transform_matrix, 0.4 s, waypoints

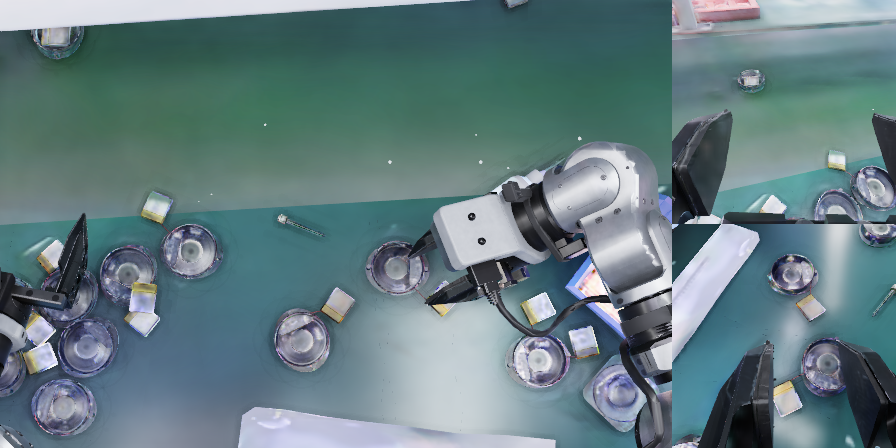R 246 -102 88, -25 73 -64, 96 29 -4, 35. L 300 215 148, 92 -25 -30, -25 -97 5, 80. Camera 101 -16 952, 22 -1 -98, -6 -100 0
right matrix: -0.157 0.956 -0.247 0.246 0.618 0.290 0.730 -0.102 0.770 -0.038 -0.637 0.088; gripper: 0.035
left matrix: 0.303 -0.246 0.921 0.300 -0.029 -0.968 -0.249 0.215 0.953 0.049 -0.300 0.148; gripper: 0.080

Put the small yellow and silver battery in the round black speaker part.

right matrix: -0.533 0.702 -0.473 0.252 0.537 0.712 0.453 -0.052 0.654 -0.013 -0.756 0.055
